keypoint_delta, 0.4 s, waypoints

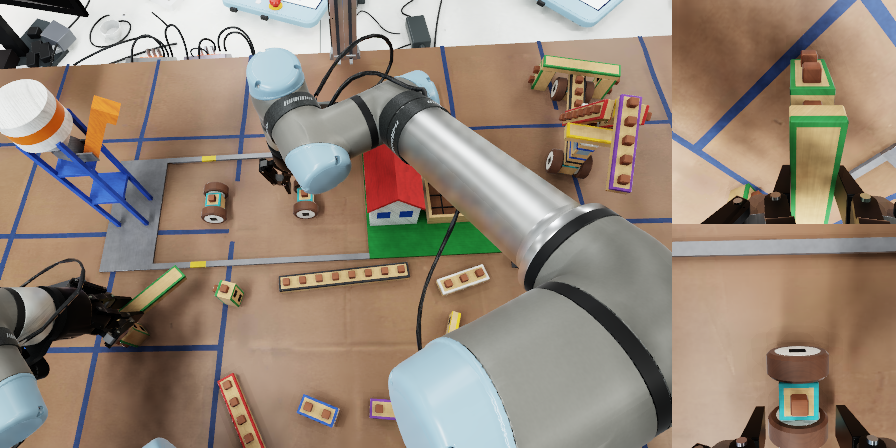R -106 754 419, 0 100 0, 100 0 3, 48. L -396 729 171, 24 94 25, -72 0 69, 31. Camera 828, -5 91 41, 100 5 0

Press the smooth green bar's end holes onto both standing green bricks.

R500500500505500501496500499 L493507494540491493494491536
